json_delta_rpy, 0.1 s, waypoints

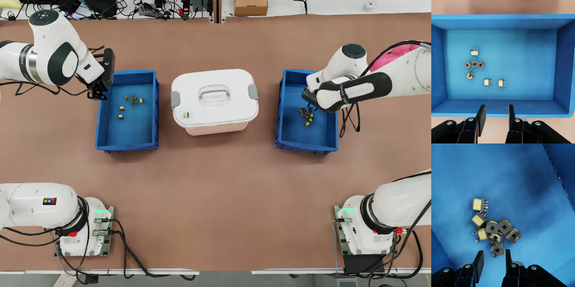R 448 -396 51, 1 0 -100, 59 81 0, 32. L 418 439 212, -1 0 -100, -100 -6 1, 34. Camera -87 23 1040, 35 0 -94, 0 -100 -1

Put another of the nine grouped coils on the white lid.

{"right": {"position": {"x": 1.3, "y": 1.3, "z": -4.6}, "rotation": {"roll": 0.2, "pitch": 0.1, "yaw": 0.0}}, "left": {"position": {"x": 0.1, "y": -0.2, "z": 0.1}, "rotation": {"roll": 0.0, "pitch": -0.1, "yaw": 0.1}, "grip": 0.37}}
